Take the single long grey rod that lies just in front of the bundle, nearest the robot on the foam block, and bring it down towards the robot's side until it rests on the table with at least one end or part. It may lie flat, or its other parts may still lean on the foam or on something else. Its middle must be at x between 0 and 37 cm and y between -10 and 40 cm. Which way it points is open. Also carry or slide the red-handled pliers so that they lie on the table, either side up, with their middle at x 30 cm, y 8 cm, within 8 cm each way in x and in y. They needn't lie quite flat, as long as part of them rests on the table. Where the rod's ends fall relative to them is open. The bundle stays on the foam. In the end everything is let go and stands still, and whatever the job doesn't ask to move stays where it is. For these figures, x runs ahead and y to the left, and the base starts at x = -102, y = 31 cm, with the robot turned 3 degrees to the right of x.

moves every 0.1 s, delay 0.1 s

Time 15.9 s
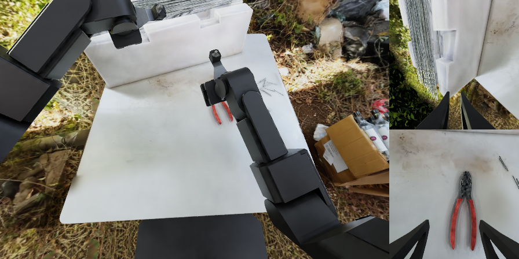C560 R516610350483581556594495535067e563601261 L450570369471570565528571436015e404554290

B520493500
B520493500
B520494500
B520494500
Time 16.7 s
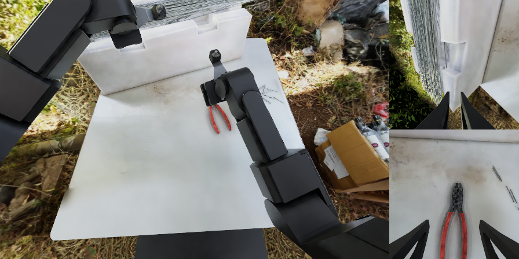C560 R516610350483581556594495535067e563601261 L450570369471570565528571436015e404554290

hold
hold
hold
R500507500499500501500 L497503507
R501514500499501501500 L494507514
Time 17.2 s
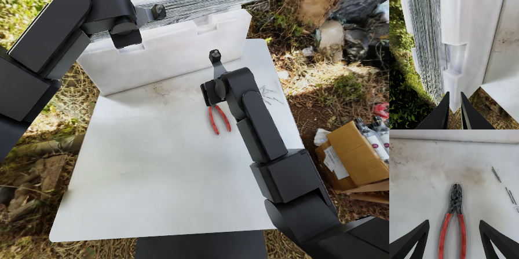C560 R516610350483581556594495535067e563601261 L451571370472570565528571436015e404554290

R502525499498502500500 L487512524
R503528499498503500500 L486515527e503487509
R503529495497502500500e506502494 L489514522e503487509
R503526495497502499500e507501495 L491511518
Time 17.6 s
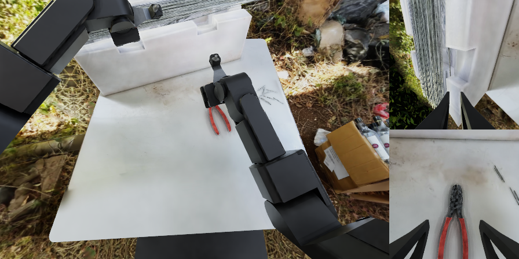C560 R516615351483581557595497533067e563601260 L447575378473570566529571436015e404551292

R502521496 L491510515
R501518496499501499500 L494509513498499501500
R501516495 L497507511
R500516494 L499504510
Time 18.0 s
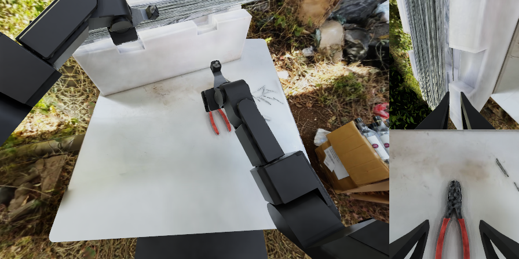C560 R517621352484581557595497531067e565601260 L443578384471571565529571435015e405549294

R500512496 L499504506
R500511496e506499500 L499504505
R500512496498500500500e506499500 L500504506
R502512496 L500504507
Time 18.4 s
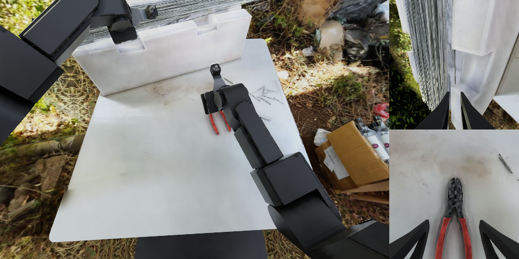C560 R517623351485581556595497530067e565601259 L442579386471571564529571435015e406548295

R502510498 L501504507
R501507498 L501503504
R501506497 L502501502
R501505497 L503500501
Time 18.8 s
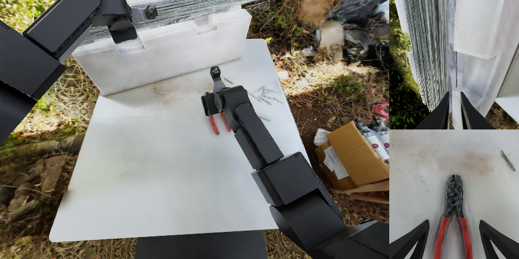C560 R517625351485581556595497530067e566601259 L441580388471571564529570435015e407547296

R501505497 L503500501
R501505497 L503501501
R501505497 L503501501
R500505497 L502500500
R500504497
R500503498
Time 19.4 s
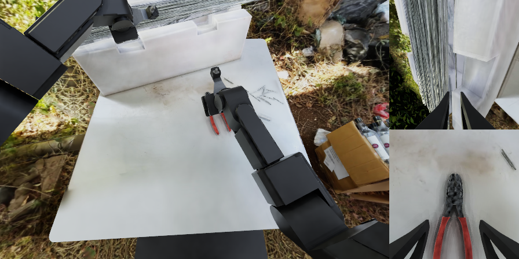C560 R518626351485582556595497530067e566601259 L442580388471571564529570435015e408547296

hold
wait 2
R500503500
R500506500
R500507499
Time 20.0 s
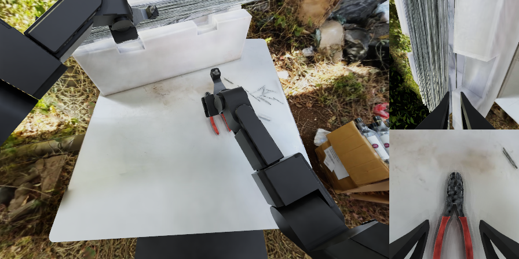C560 R518627351485582556595497530067e566601259 L442580388471571564529570435015e408547296

R500508499
R500508499
R500507499
R500508499
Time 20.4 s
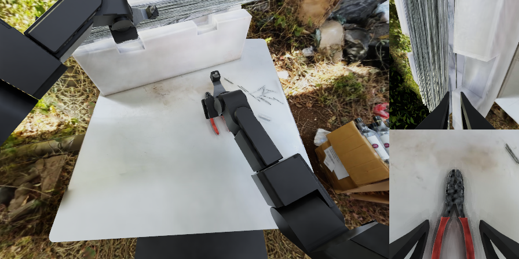C560 R518629351485582556595497530067e566602258 L442580388471571564529570435015e408547296

R500508500
R500507500
R500507499
R499508499
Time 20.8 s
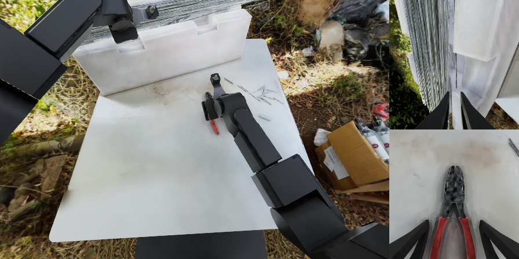C560 R518632351485582556595497530067e566602258 L442580388471571564529570435015e408547296

R499508499e504498503
R499508499e504498503
R501507501
R500500500500500500500
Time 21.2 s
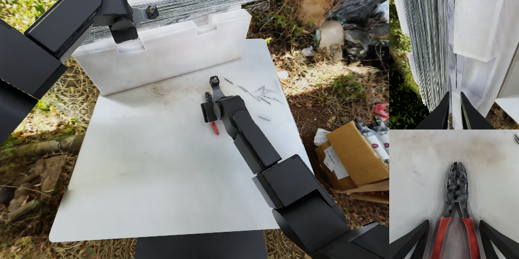C560 R517634350484581556595498530067e567601258 L442580388471571564529570435015e408547296

R500500500
hold
hold
R500500501500500500460
R500500500500500500460
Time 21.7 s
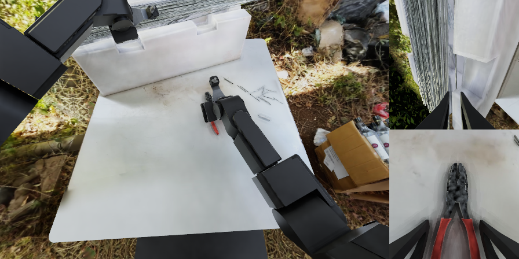C560 R517634350484581556595498530060e567601258 L442580388471571564529570435015e408547296

R500500501500500500460
R500500501500500500460
R500500501500500500460
R500500501501500500460
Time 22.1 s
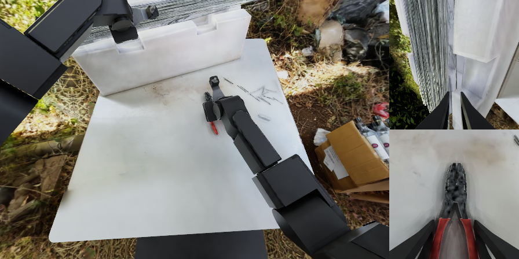C560 R517634350484581556595498530052e567601258 L442580388471571564529570435015e408547296

R499492507 L499507502501500499500
R498484513 L498515505501501498500
R496485526 L496521504500500498500
R494485540 L494524503
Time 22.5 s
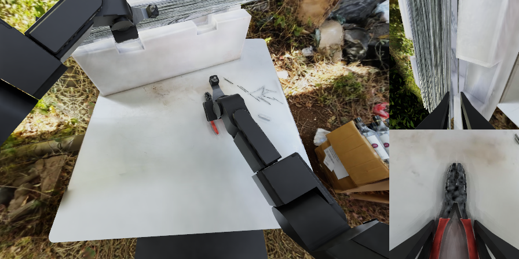C560 R517634352485583554595497531052e567600260 L442580390474570567529572437015e408548296

R492486540 L497524501499500499500
R489488539 L499524501
R488492539 L499522503499500498500
R492492532 L499518503
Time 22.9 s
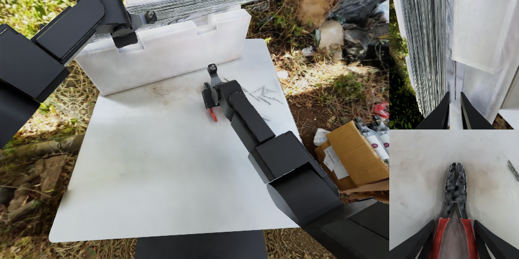C560 R516633365486582555595496531052e564595271 L441586392475569568530572438015e408549296

R493493527 L497515503
R493500524e494483523 L498512506
R492502522e493483523 L498509508
R493503518 L498508508
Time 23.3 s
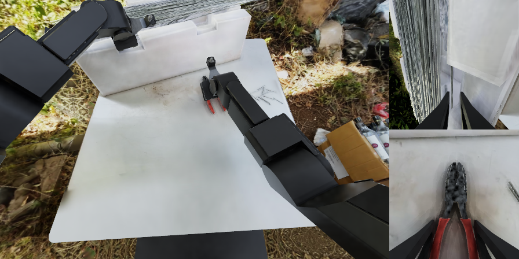C560 R515634375484582555595498530052e562590280 L439590394476570567531571437015e409549296

R500500500500500500490 L500500500 B500500500
R500500500500500500490 L500500500
R498497500503499501490 L502502500
R498498501 L501503500
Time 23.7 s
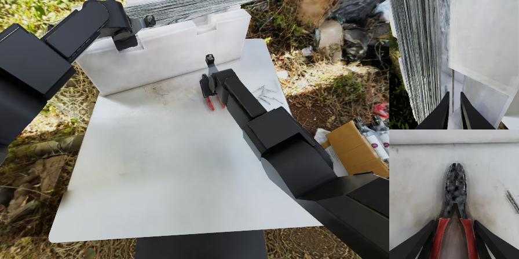C560 R515634377485582556595497530052e561587283 L439590396475570567532571437015e411549297

R498497500 L501503499
R499497501 L502503499
R499497501501500501524 L501505501
R499497500501500501524 L500507503
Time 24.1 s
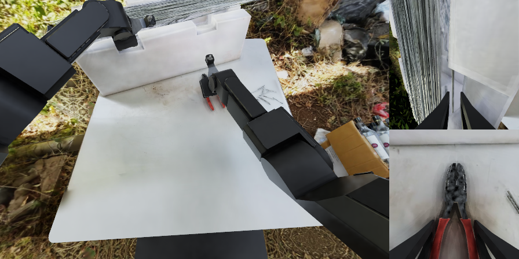C560 R515634377484581556595497530052e561588283 L439590396476570567532571437015e411549297

R499498500501500500521 L499509504
R499498500 L499508505
L499507505
R499498501 L499506506
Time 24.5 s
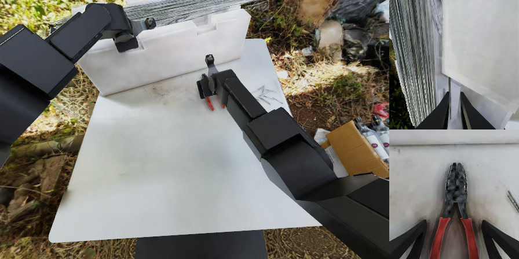C560 R515634377484581556595497530074e561588282 L439593397476571567531570436015e412549298

L498507505
Re504497503 L497508505
Re504497503 L497506502
L496505500
